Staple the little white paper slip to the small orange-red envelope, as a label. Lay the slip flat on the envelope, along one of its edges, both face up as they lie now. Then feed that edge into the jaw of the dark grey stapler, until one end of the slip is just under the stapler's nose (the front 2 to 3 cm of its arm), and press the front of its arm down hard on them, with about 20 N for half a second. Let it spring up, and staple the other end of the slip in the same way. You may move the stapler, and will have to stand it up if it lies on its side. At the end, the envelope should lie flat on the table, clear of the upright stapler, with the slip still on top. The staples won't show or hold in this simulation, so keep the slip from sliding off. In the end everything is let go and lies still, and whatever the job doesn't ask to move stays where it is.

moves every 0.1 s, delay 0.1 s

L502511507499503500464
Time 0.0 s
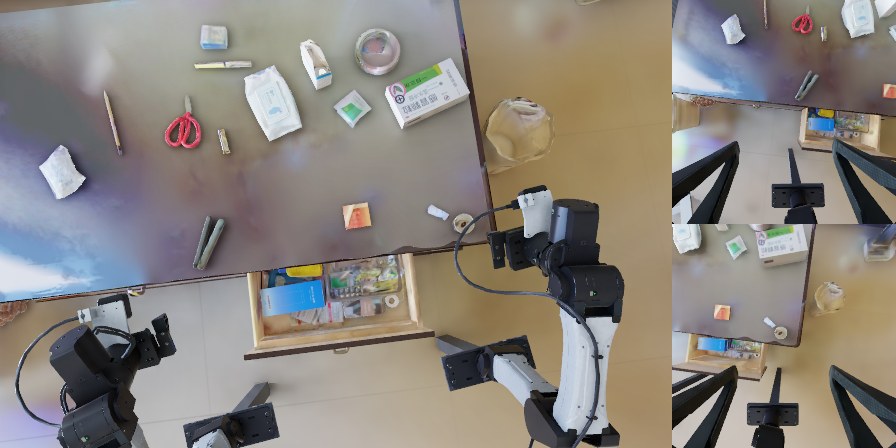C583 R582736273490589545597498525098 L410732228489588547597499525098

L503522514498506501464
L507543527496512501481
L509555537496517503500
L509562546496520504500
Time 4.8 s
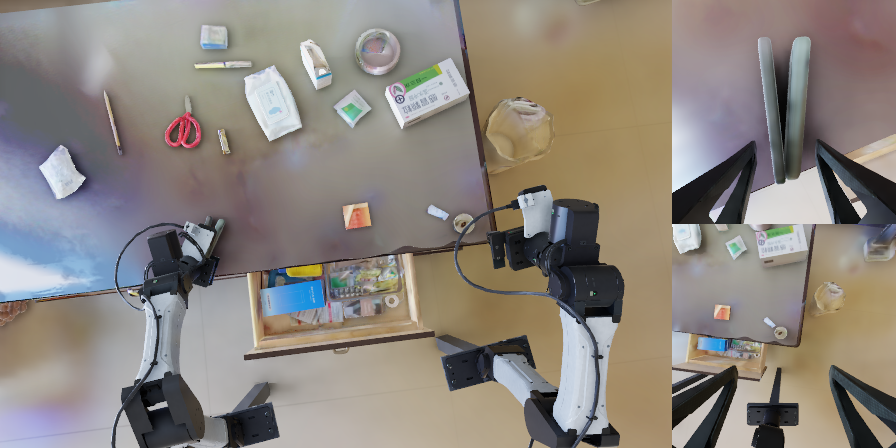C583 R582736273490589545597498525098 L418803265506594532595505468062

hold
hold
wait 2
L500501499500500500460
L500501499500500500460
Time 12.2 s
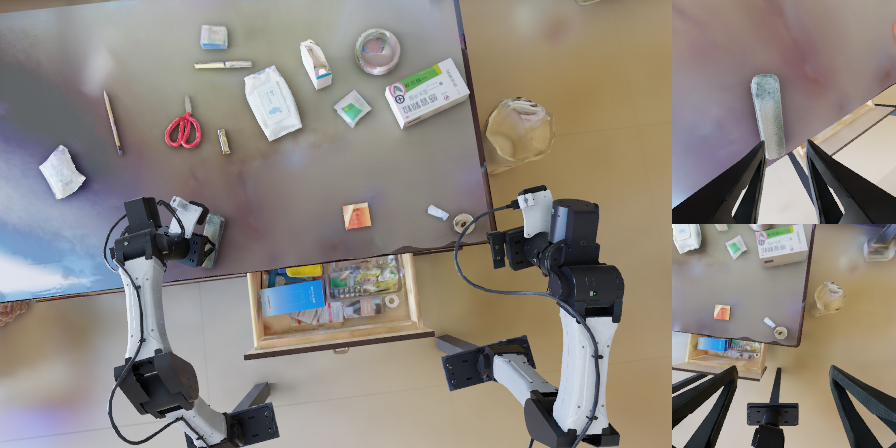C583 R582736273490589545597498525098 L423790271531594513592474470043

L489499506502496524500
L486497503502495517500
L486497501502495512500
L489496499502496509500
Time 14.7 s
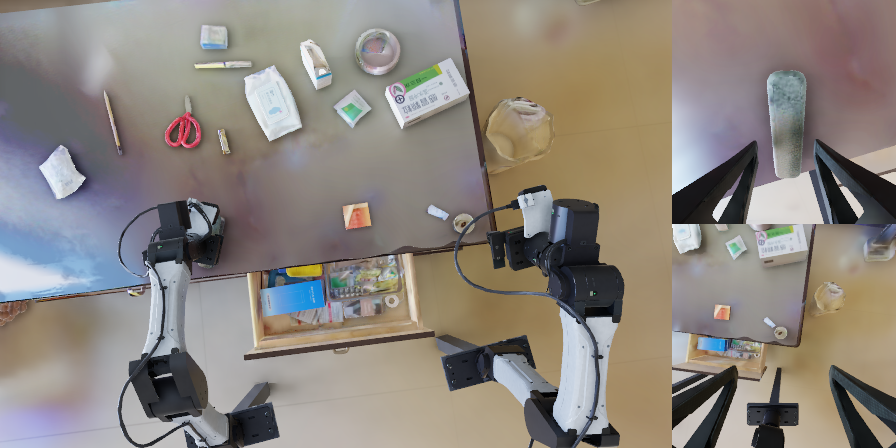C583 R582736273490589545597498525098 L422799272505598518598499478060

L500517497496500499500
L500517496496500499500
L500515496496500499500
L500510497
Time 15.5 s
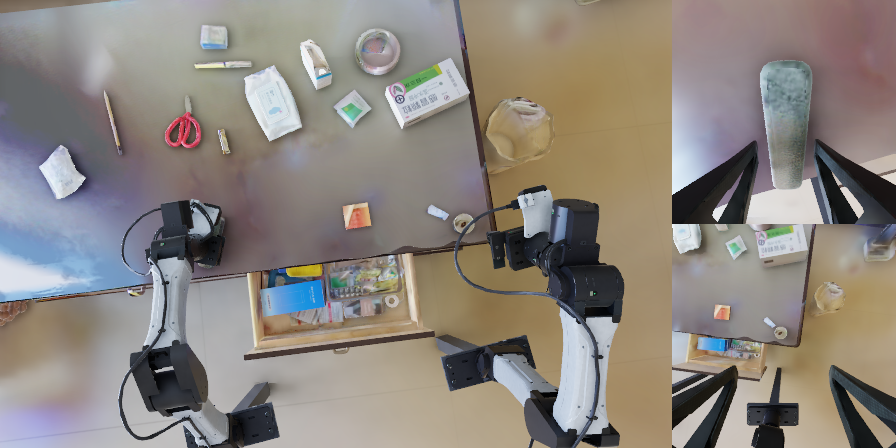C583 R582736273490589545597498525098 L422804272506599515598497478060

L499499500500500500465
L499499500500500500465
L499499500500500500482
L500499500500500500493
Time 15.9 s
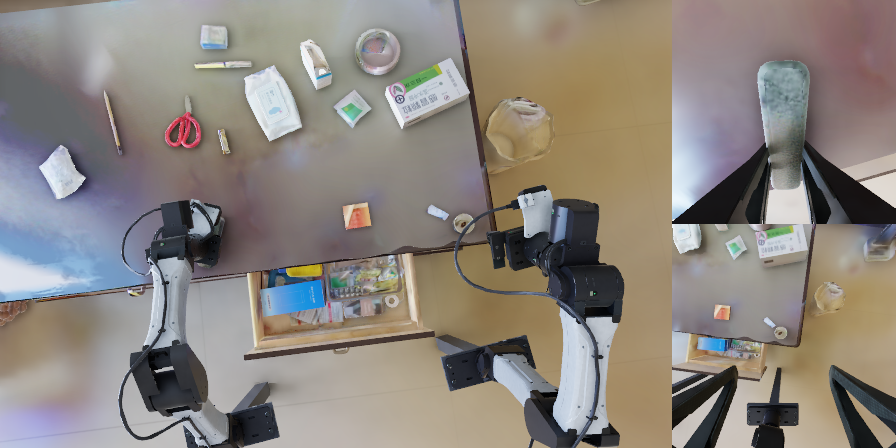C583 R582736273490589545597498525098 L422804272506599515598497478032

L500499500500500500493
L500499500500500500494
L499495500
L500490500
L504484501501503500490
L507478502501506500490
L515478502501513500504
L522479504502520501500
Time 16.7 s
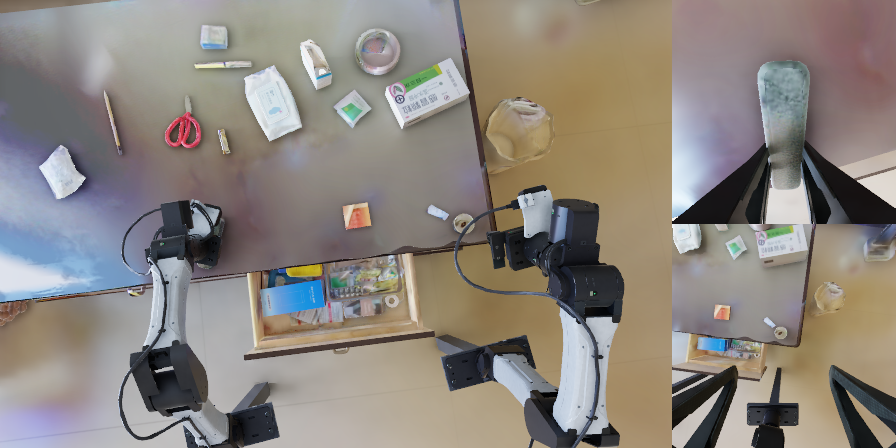C583 R582736273490589545597498525098 L422803271506599513597497477032

L529482505503526501500
L532483505503528500490
L531483506504528499490
L531483507504528498504
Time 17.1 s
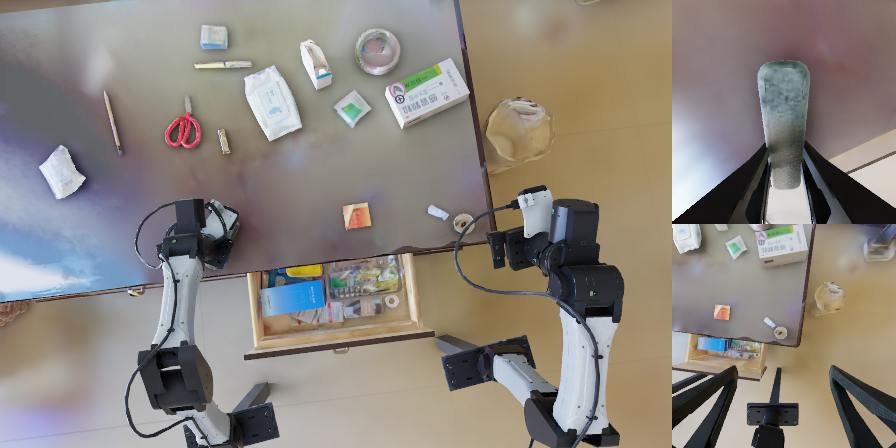C583 R582736273490589545597498525098 L429802271507599510590498456032

L532484507504529497500
L534485507503529497500
L536487506502529497490
L536490504501529496490
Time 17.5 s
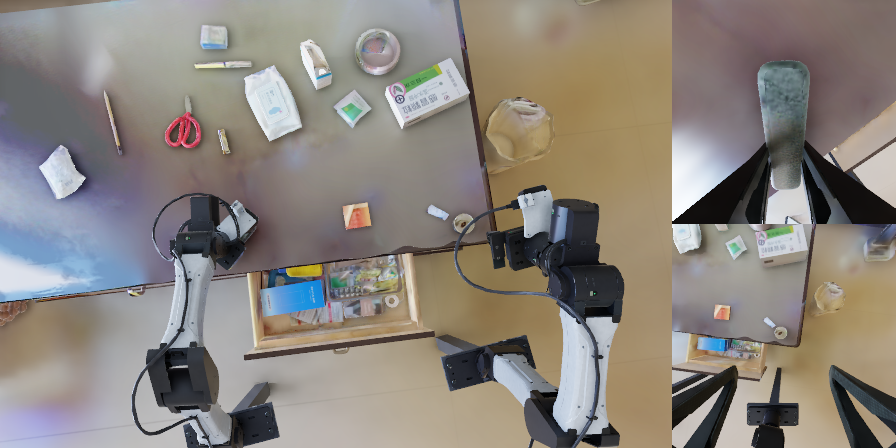C583 R582736273490589545597498525098 L437801272509599510576499435032

L536491502501529496504
L535491501501529496500
L535490501501529496500
L534489502501529496490
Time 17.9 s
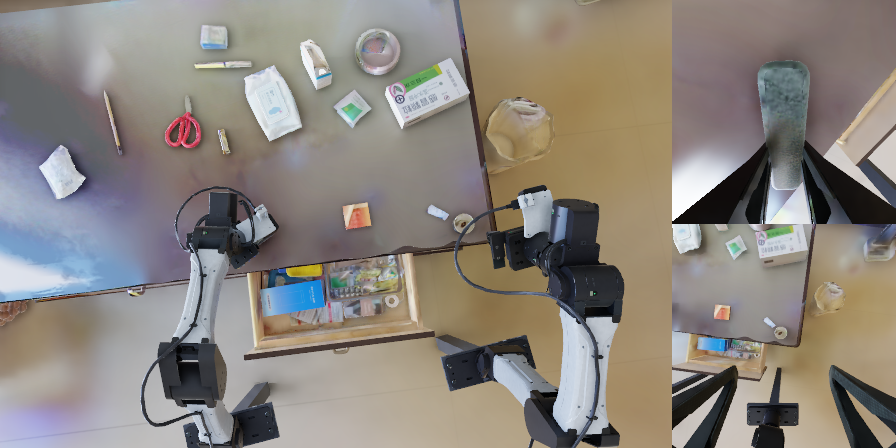C583 R582736273490589545597498525098 L445801273511599506556499417032

L527489502501522496490
L524490500500520495504
L522492499500518495500
L522493499500517496500
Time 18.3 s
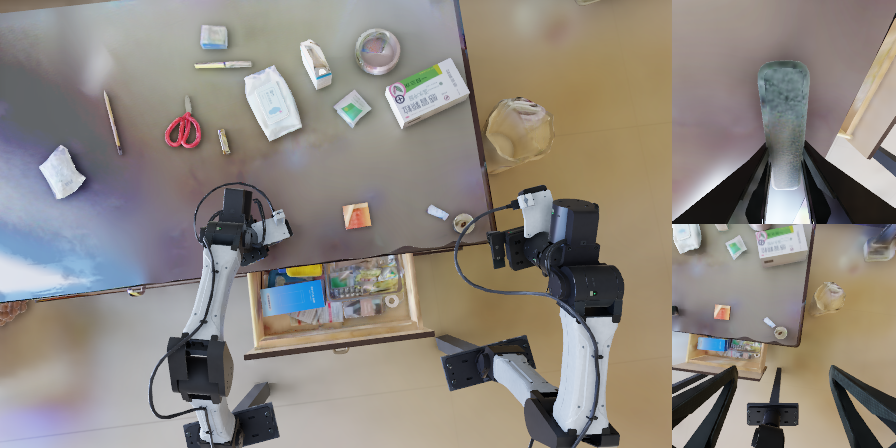C583 R582736273490589545597498525098 L451801274512599504538499407032

L520495499500513496490
L517496499500509496490
L513497500500506495504
L510497501500504495500
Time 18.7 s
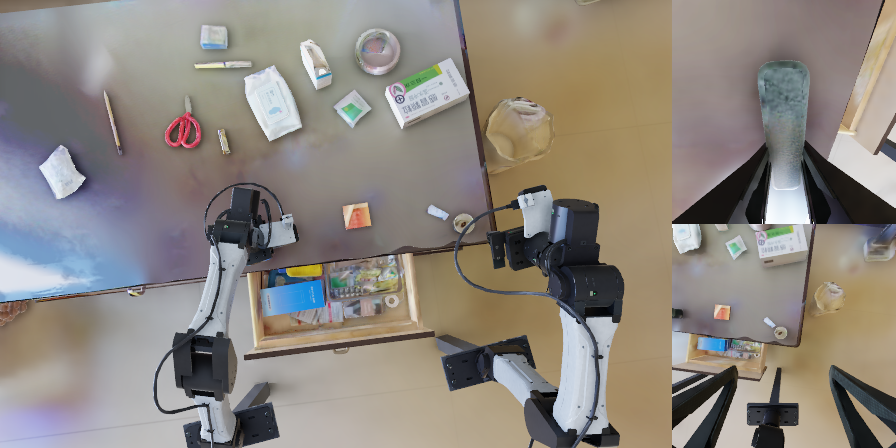C583 R582736273490589545597498525098 L454803274512599502528498404032

L510498501500503495500
L510500501501503496490
L509500501501503496490
L509500501501503496504
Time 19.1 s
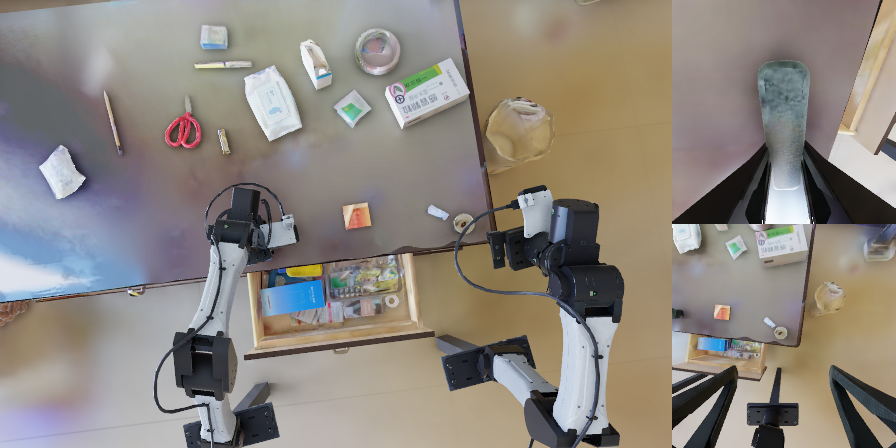C583 R582736273490589545597498525098 L454803274513599502527498404032

L509499500500502496500
L509500500500502496500
L509499500500502496490
L508499500500502497490
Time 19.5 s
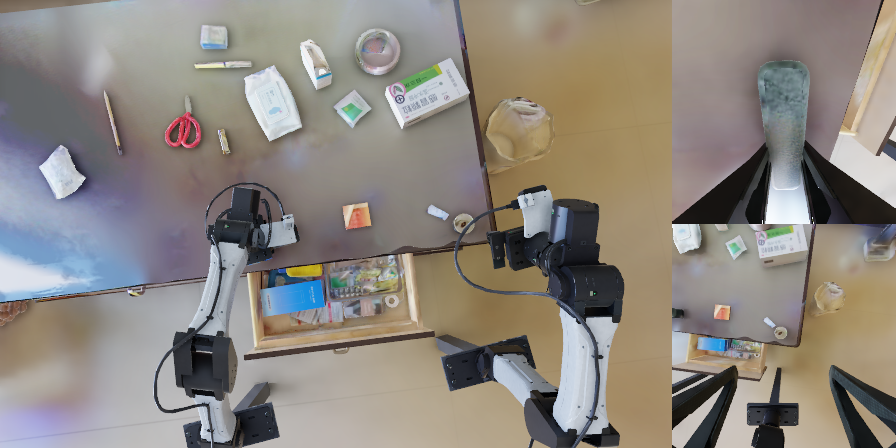C583 R582736273490589545597498525098 L455803274514599502527498404032

L507499499500502497504
L505498500
L503498500
L500498500500500500490
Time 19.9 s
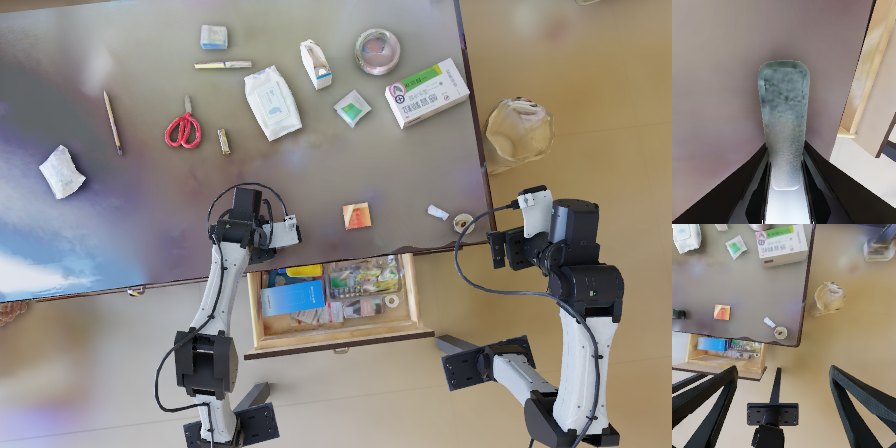C583 R582736273490589545597498525098 L456803274516599502525497403032

hold
L499498501500500500504
hold
hold
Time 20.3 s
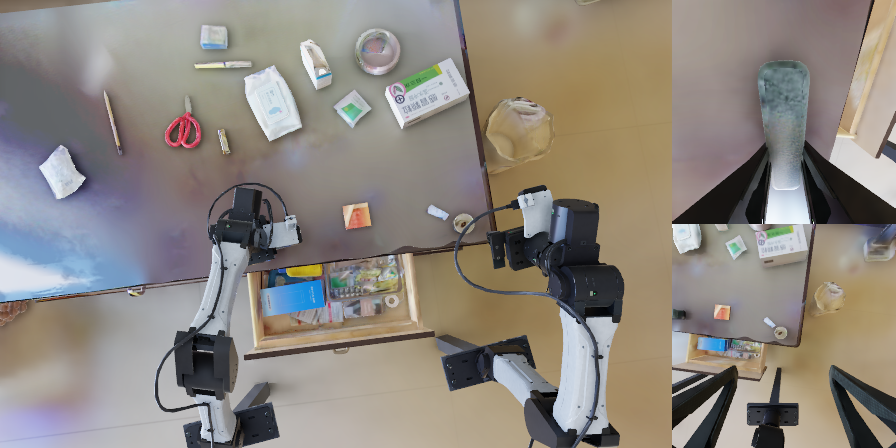C583 R582736273490589545597498525098 L457803274517599501524497403032

L499499500500499500490
L499499500
L499499500500499500504
hold
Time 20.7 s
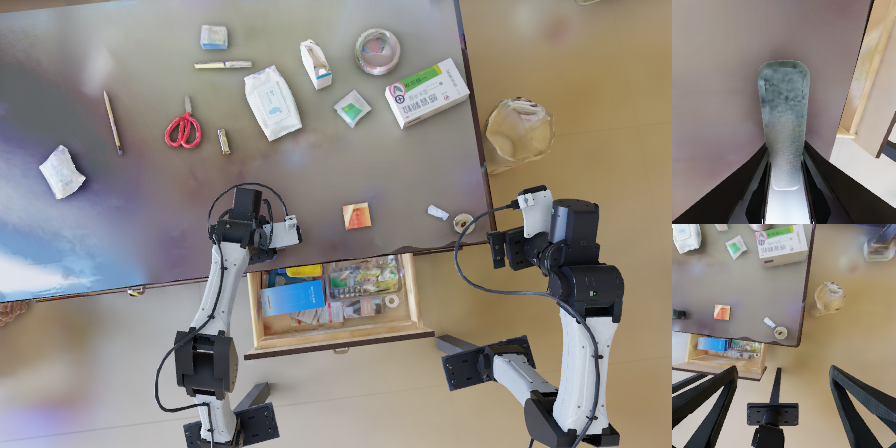C583 R582736273490589545597498525098 L457803274517599501524497403032

hold
R496510503499496499460 L499499500500499500523
R492521507497492498460 L499499500500499500523
R486540514495485496460 L499499500500500500515
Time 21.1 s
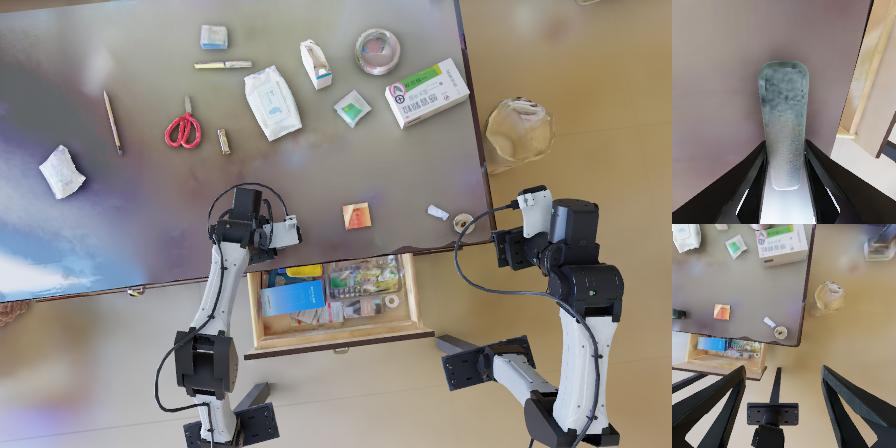C583 R582738273490589544597498526070 L457803274517599501524497403047

R479553521495479495481
R476561527495474494490 L499484500
R474562530496473494500 L500469500
R473560532497472495500 L499461500499496500500
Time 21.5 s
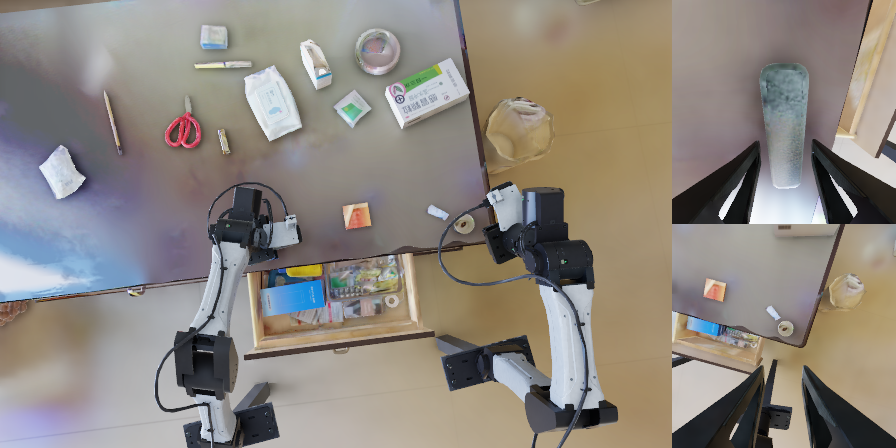C583 R577755276488594532590497543041 L457802274517599502524498403054

R472559531498471495500 L498460496497491500500
R473561530497471496500 L498471491493479499500
R472562528497471496500 L498480488491468497500
R472563527496471496500 L498487488489460496500
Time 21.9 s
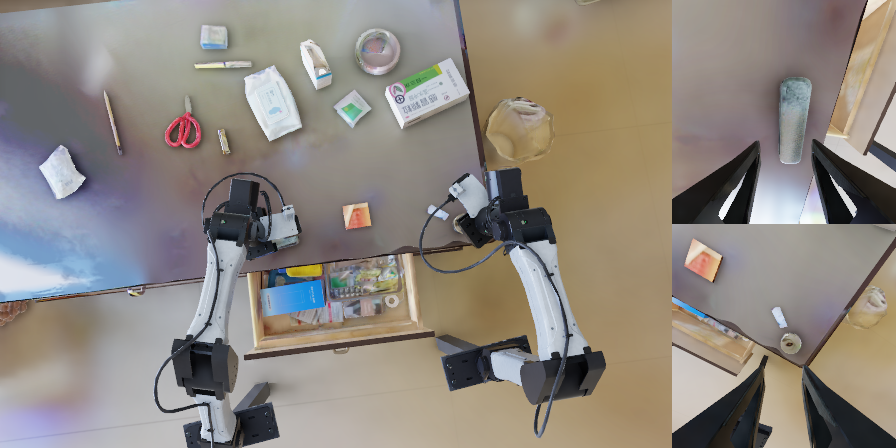C583 R570775284487597521576496565041 L457792276517598503534497406054

R472563525495470496500 L498488491489455496500
R476554521496474496500 L498486494490453496500
R480543519497478497500 L497485497491451496500
R485524517500483499500 L496485497491451496500
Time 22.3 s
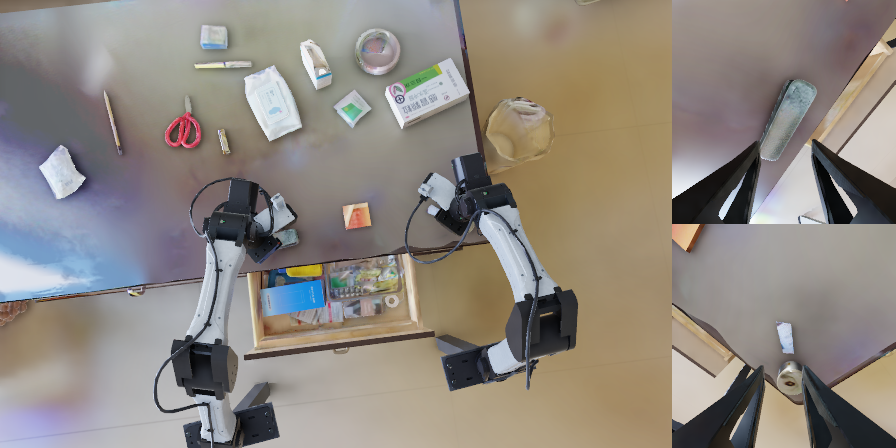C583 R563796290488599508557500582041 L458792274520598500568486428054

R488513516502487500500 L496485498491451495500
R493506510502492500500 L496484498492451495500
R495504505501494500500 L497483499492451496500
R495503503500496500500 L497482498492451496500
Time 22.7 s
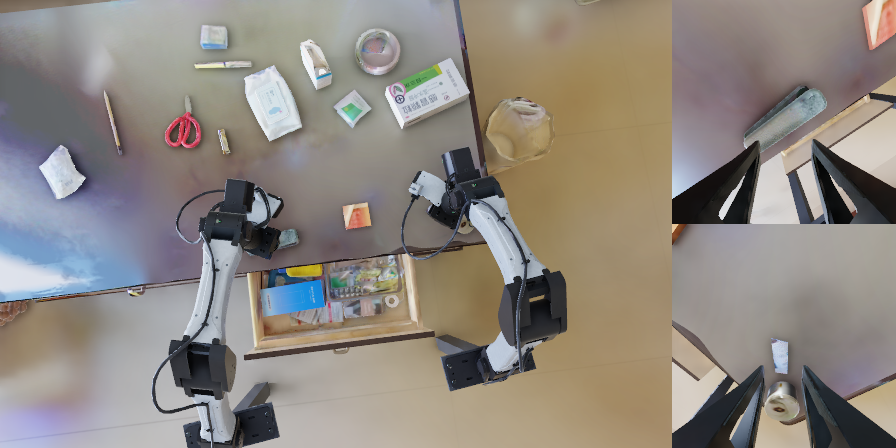C583 R561800294487599508548499588041 L458791273524597500592477467054

R496503502499497500500 L497481498492451496500
R496503501499497500500 L496482498495459497500
R496503501 L496483498496467498500
R497502500 L496487497498479499500
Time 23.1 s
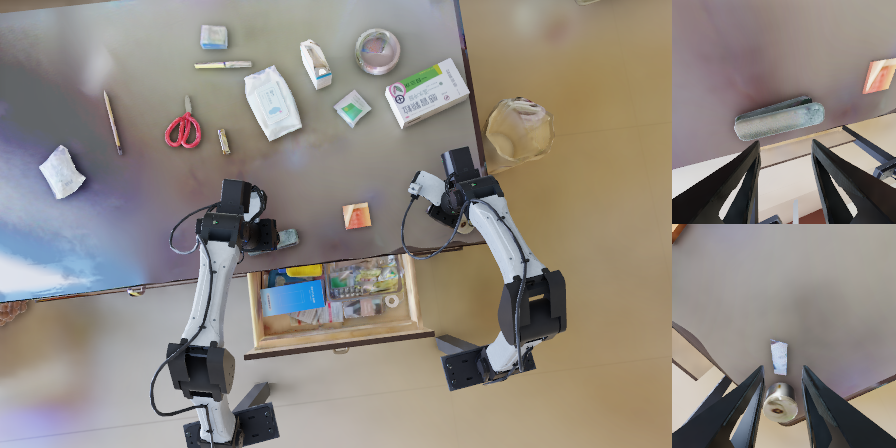C583 R561801295487599508547499589041 L458789274526596503596474509054

R498501500 L496490497499487499500
L496492497501493500500
L496492497501496500500
L496492497502497501500
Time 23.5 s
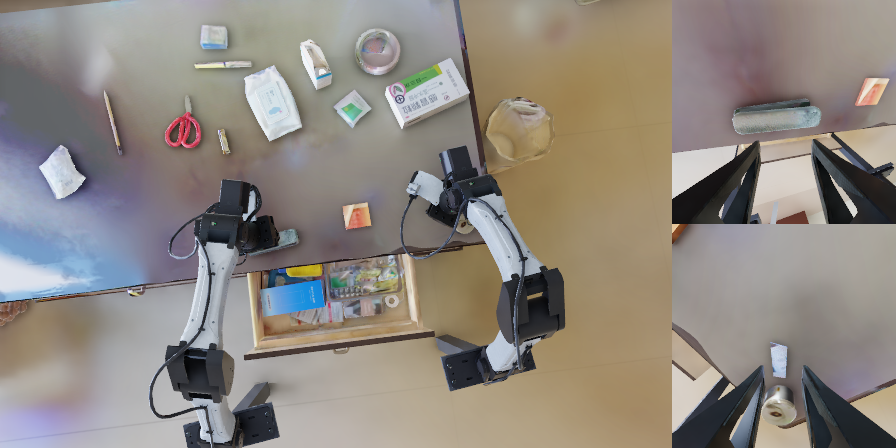C583 R560801295487599508545498589041 L458788274527596503594473522054

L496492497
L496493498
L496495501
L497500502
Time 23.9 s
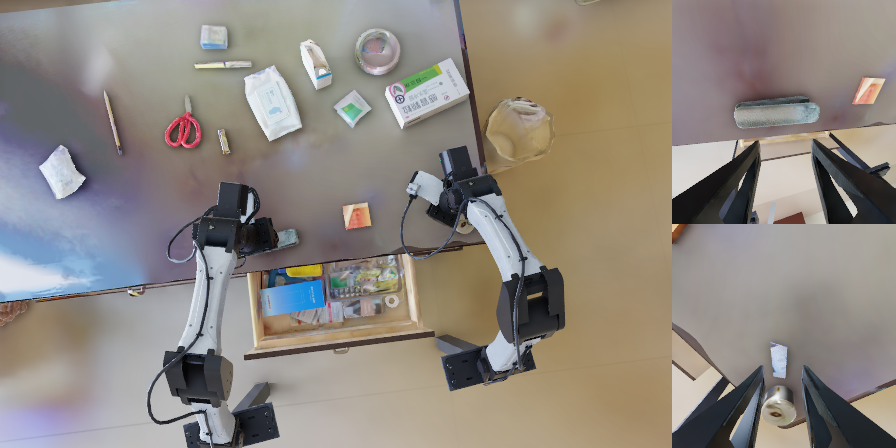C583 R560801295487599508545498589041 L458786273527596505593472524054

L498503501
L499503501
L499501501
hold
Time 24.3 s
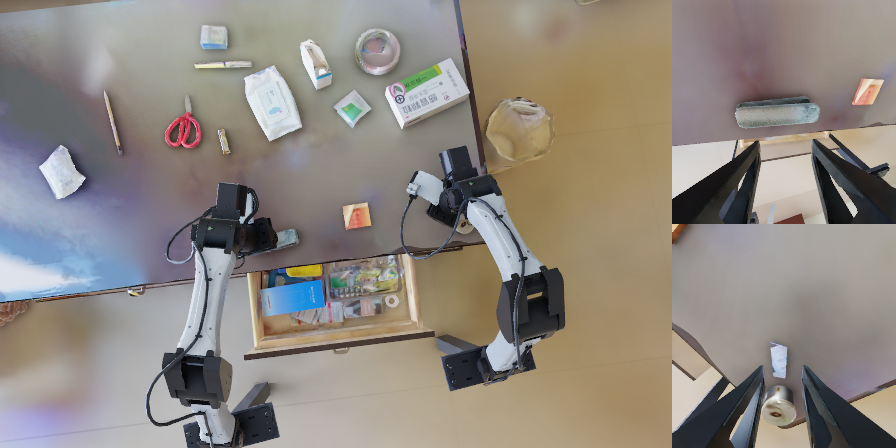C583 R560801295487599508545498589041 L458786272527596505593472524054

hold
R498508497
R498514495
R498518494
R499520493
R499519495
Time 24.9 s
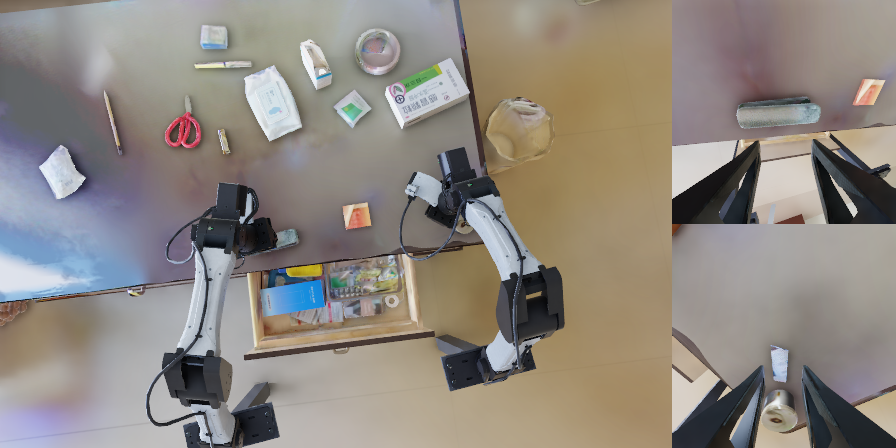C583 R560803295487599508544498590041 L457786273527596505593473524054

R500518496
R500517496
R500515495
R501514493498501499500
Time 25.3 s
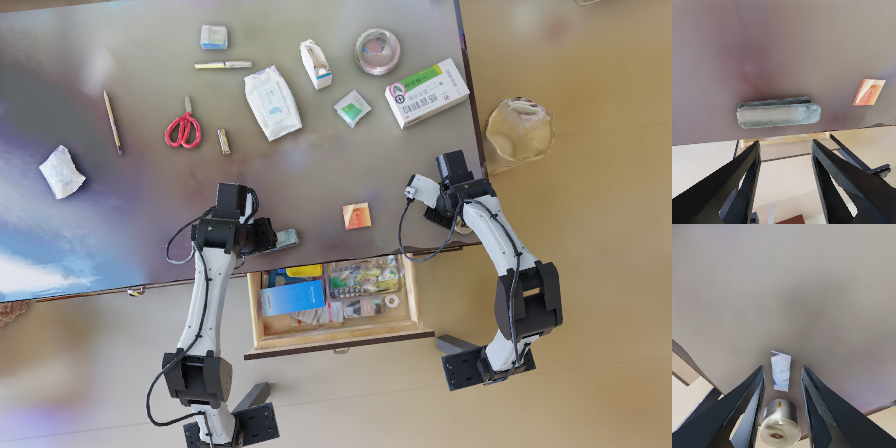C583 R559807294487599508544499590041 L457786273527596505593473524054

R502513492497500499500
R503513490496500498500
R503511490497501499500
R503509491
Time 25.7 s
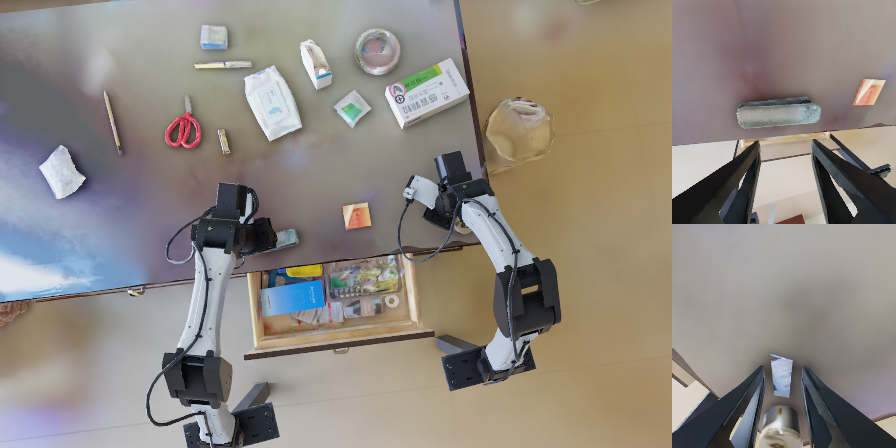C583 R559809294488599507544499590041 L457786273527596505593473524054

R502507492
R502507493
R502507493
R503506493
R502507492
R502507492
R502507492498501499475
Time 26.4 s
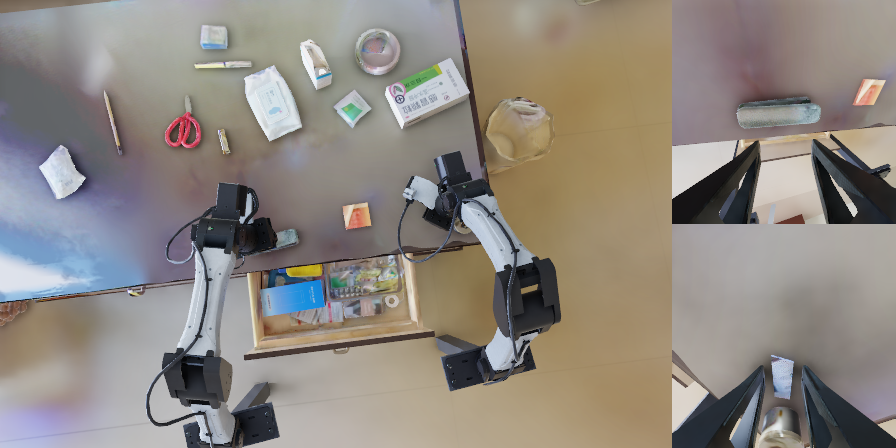C583 R559809294488599507544500590041 L457786273527596505593473524054

R503507492498501499475
R503506492498501499486
R502506492
R503506492
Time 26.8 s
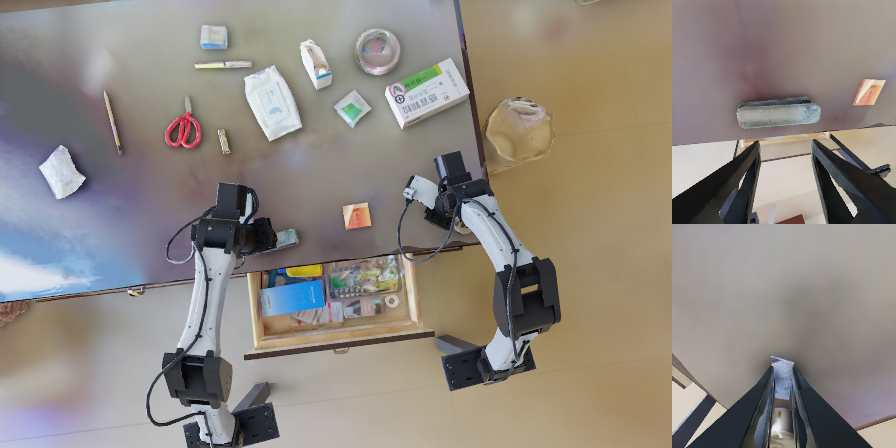C583 R559809294488599507544499590020 L457786273527596505593473524054

R503506492
R502502492498501499507
R502497493
R501488494499500500500
R501479495
R490475496500506500500
R479471497500512500500
R462472501502521500500
R454475502503528500500
R453481502502533499500
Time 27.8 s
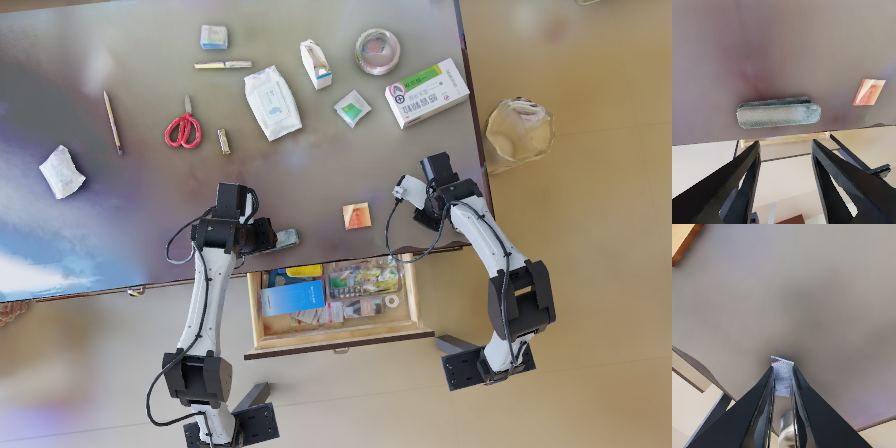C583 R550806293487599507551500586020 L457786273527596505593473524054

R455488502501537498500
R458493504500539497500
R459498503499540496500
R460498502499540496500
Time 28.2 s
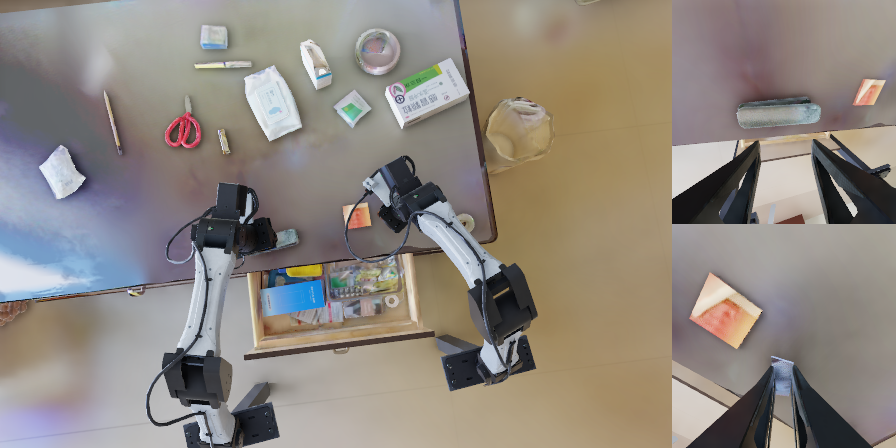C583 R531803292487599512572501569020 L457786273527596505593473524054

R460497503499541496500
R461496503500541496500
R462497503500540496500
R474499501500534495500
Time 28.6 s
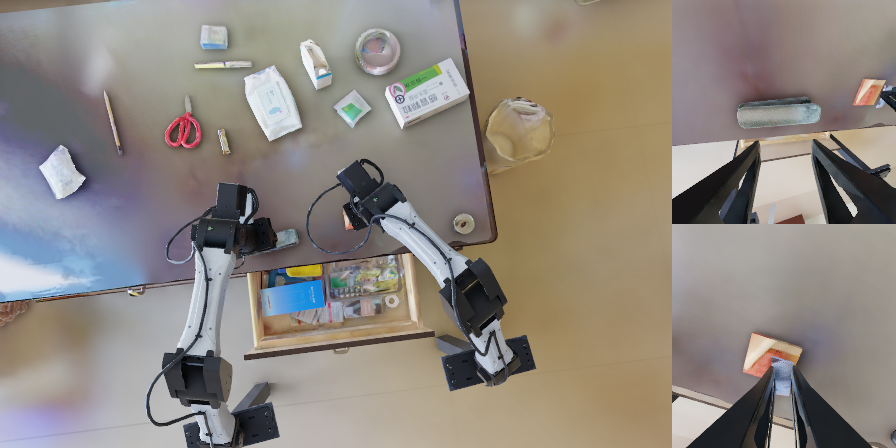C583 R513803292491599513590503543020 L457786273527596505593473524054

R486501501500528494500
R501502502500520494500
R509501504501514494500
R512499504501509494500
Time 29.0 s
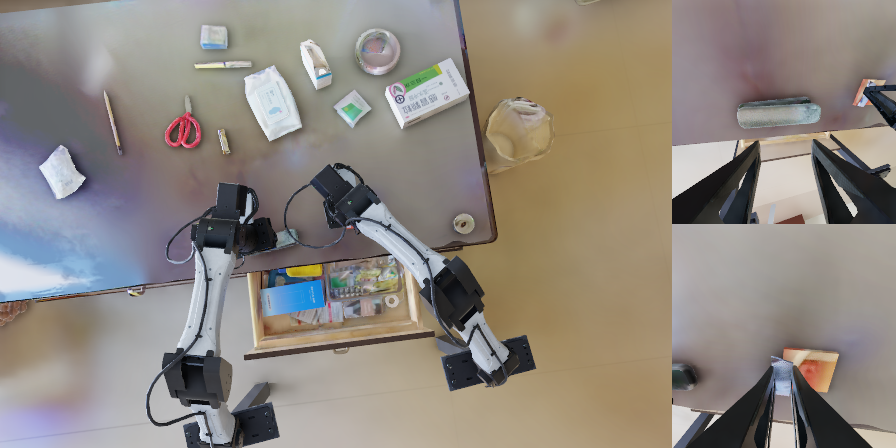C583 R504805291494599513597503523020 L457786273527596505593473524054

R511498505502506495500
R510498506502505495500
R509498506503504495500
R510498506503504495500
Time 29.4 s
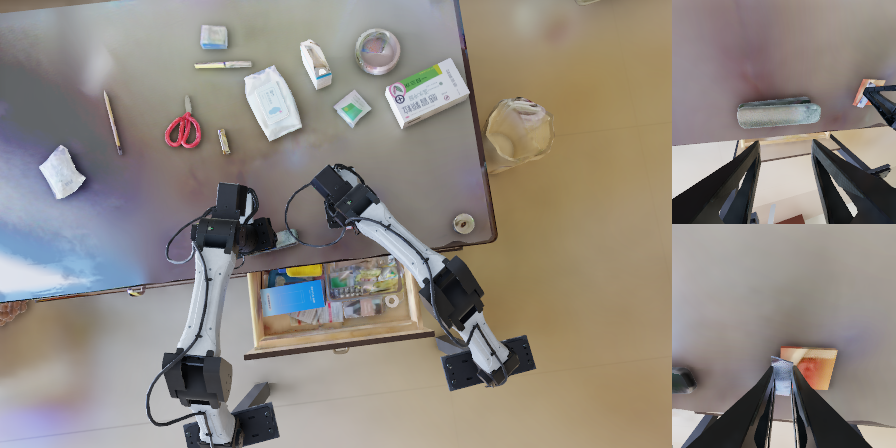C583 R505805291496599513598502519020 L457786273527596505593473524054

R508498505502503496500
R506498504501502497500
R503498503
hold
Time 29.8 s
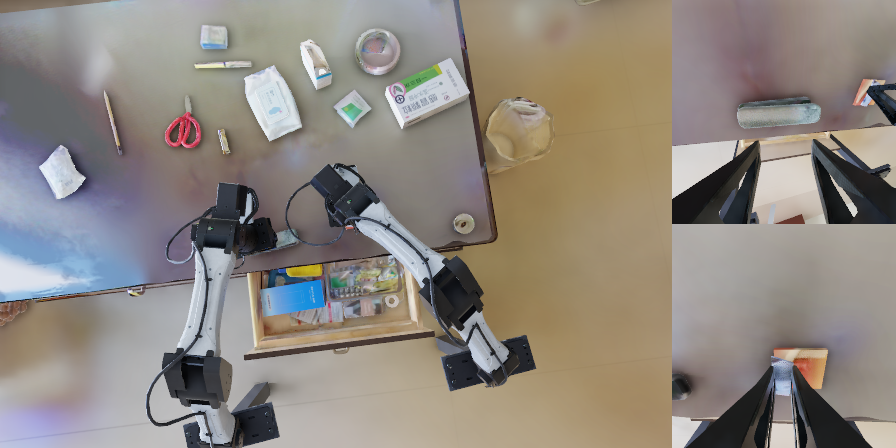C583 R506804292499599515599498517020 L457786273527596505593473524054

hold
hold
hold
hold
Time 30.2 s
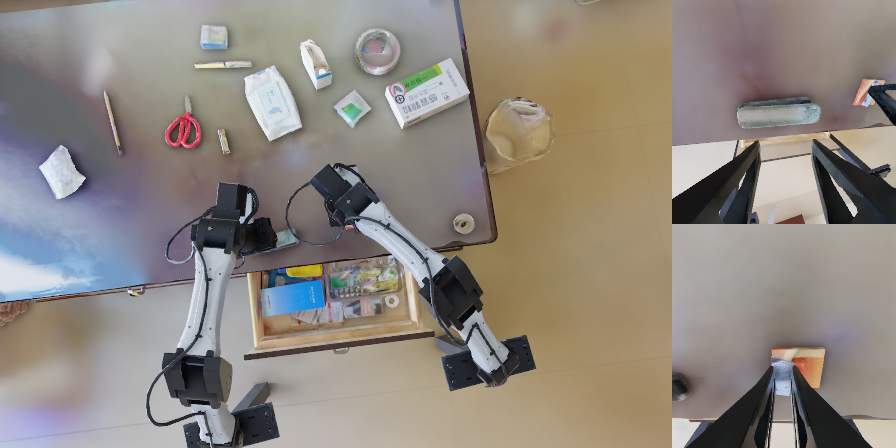C583 R507804292500599515599497516020 L457786273527596506593473524054

R501503498
R504505497500501501500
R504507497
R503507498
R498501502502501503500
R497499503503501503500
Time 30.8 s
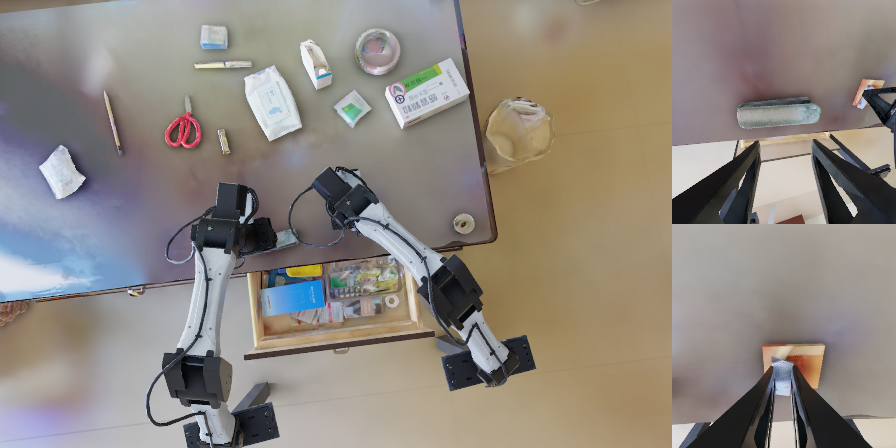C583 R509807290503599512599495516020 L457786273527596506593473524054

R497498503503501503500
R497498503503501503500
R497498503503500503500
R497497503503500503500
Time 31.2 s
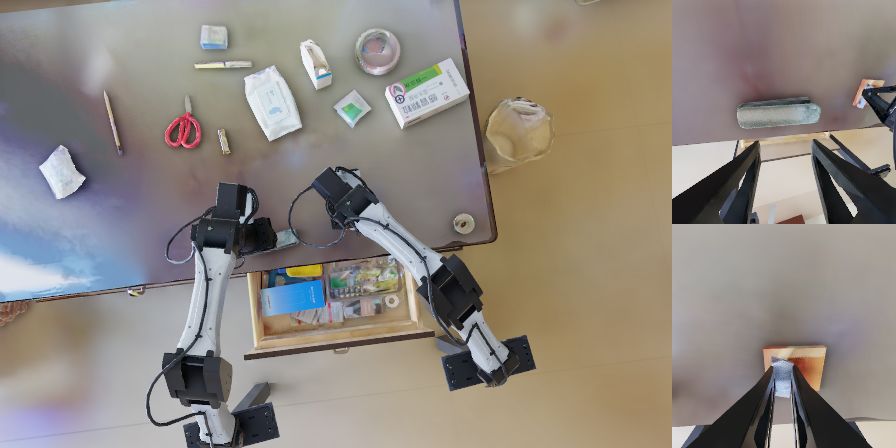C583 R508808290503599512599495516020 L457786273527596506593473524054

R498496502502500503500
R498496502
R498497502
R498497502
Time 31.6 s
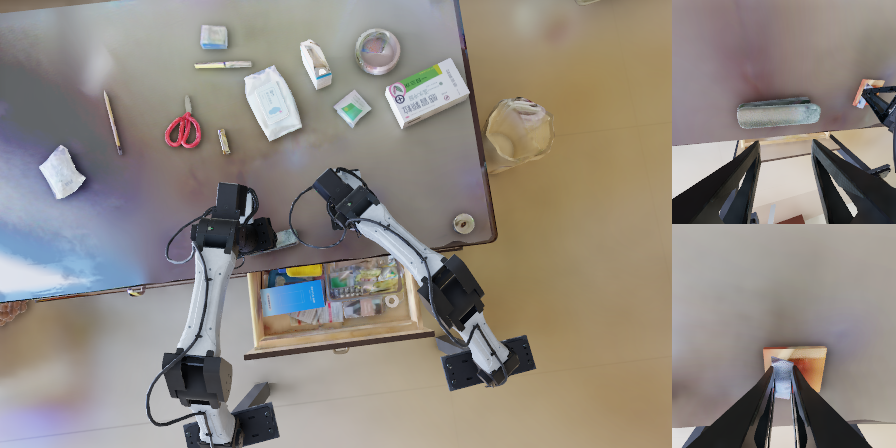C583 R508808290502599513599496515020 L457786273527596506593473524054

R498497502
R498497502
R499497501
R499497501
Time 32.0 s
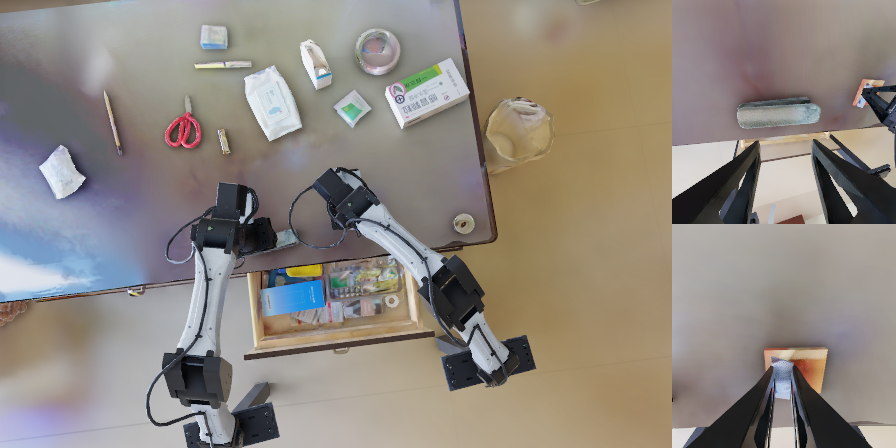C583 R508808291501599514599497515020 L457786273527596506593473524054

R500497500
R500497500
R500497500
R500497500
R500497500
R500497500
R500497499
R499497499
R499497500
R499498500
R498498500
R499498500
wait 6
R499497501
R499494501
R499496502500498500500
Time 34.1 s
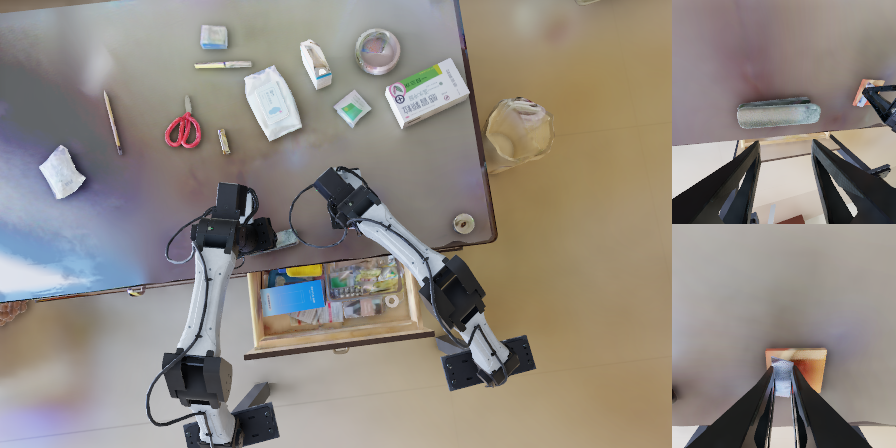C583 R508807291500599514599498515020 L457786273527596506593473524054

R499500502
R501503501499497498500
R501505501499497498500
R503507499498497497500
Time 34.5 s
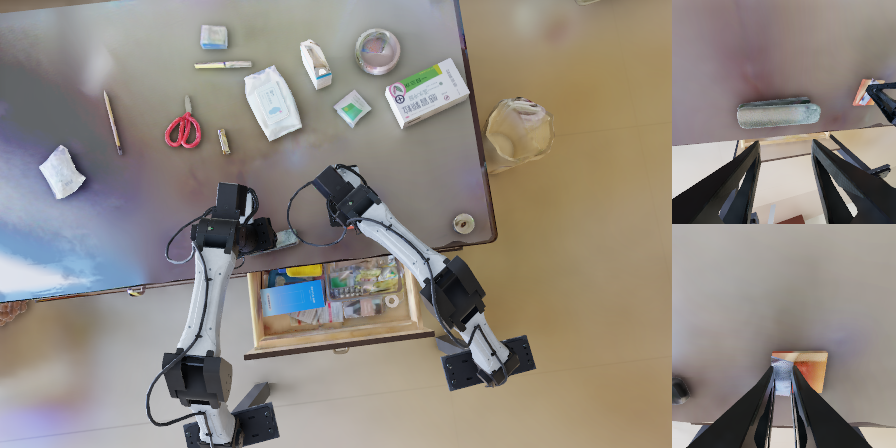C583 R506805293498599516599500516020 L457786273527596506593473524054

R504509498498498497500
R504509498498498497500
R505509497497498497500
R504509498497499497500
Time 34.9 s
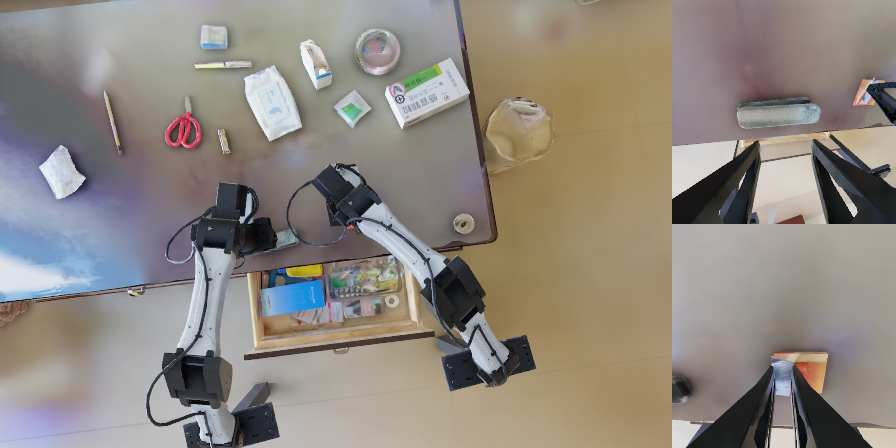C583 R506805293497599517599500517020 L457786273527596506593473524054

R504509497498499497500
R504509497498499497500
R503511496497499497500
R504511496497500497500
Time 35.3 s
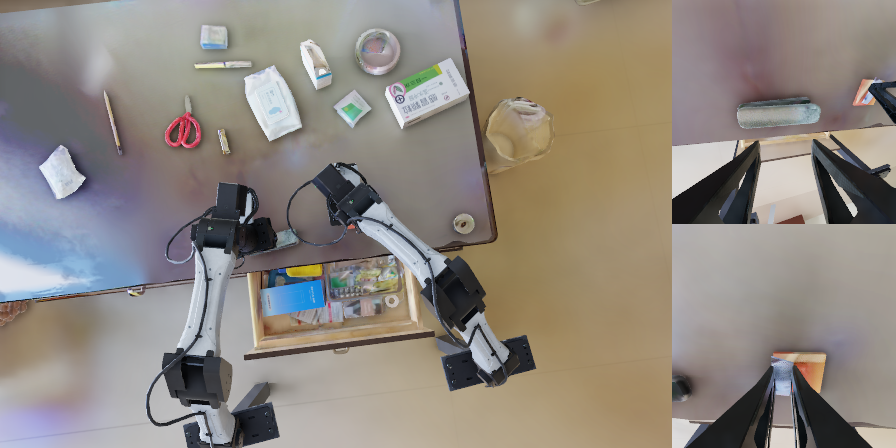C583 R506804293498599517598499518020 L457786273527596506593473524054

R503510497498500498500
R502508498
R501504499
R501504499
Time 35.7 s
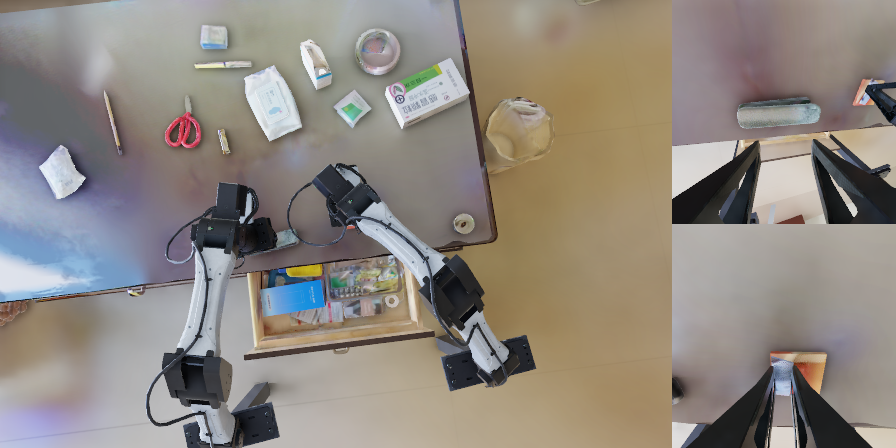C583 R507806292499599515598498518020 L457786273527596506593473524054

R501504499
R501503499
R501503499
R500503500
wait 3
